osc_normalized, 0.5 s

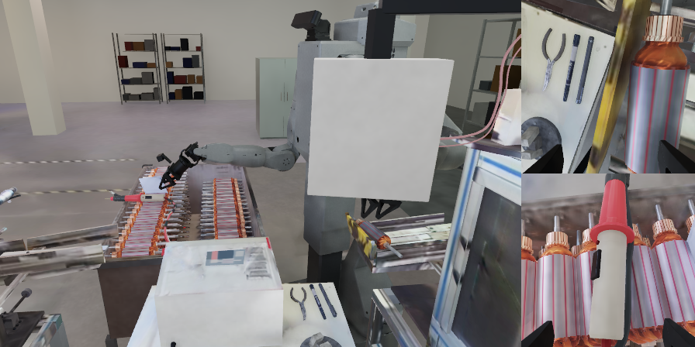R 687 -284 164, 69 -22 -69, -32 -95 -2, 67. L 145 473 278, 27 -20 -94, -96 -5 -26, 57. Camera 765 1237 747, -32 -88 -34, -94 34 0

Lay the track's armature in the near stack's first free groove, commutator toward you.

[0.000, 0.000, 0.000, 0.000, 0.000, 0.000, -0.51, -0.153, 0.019, -0.180, 0.010, -0.006, -0.044, -0.28]
